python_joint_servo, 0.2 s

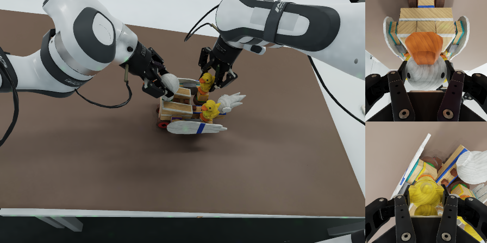R joints 13 6 6 -114 14 116 67, 514 -172 146, -13 19 -97, -81 -59 0, 49. L joints -14 2 -28 -124 -59 143 -87, 456 -46 187, 3 -71 -70, 100 4 0, 63. Camera 8 11 714, 52 -15 -84, -2 -99 16
right.servo_j([0.222, 0.106, 0.105, -1.982, 0.242, 2.025, 1.165])
right.gripper.move(0.049)
left.servo_j([-0.248, 0.033, -0.485, -2.172, -1.035, 2.487, -1.511])
left.gripper.move(0.063)

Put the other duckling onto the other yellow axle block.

right.servo_j([0.220, 0.109, 0.107, -1.982, 0.250, 2.015, 1.135])
right.gripper.move(0.009)
left.servo_j([-0.248, 0.056, -0.484, -2.169, -1.024, 2.496, -1.507])
left.gripper.move(0.022)
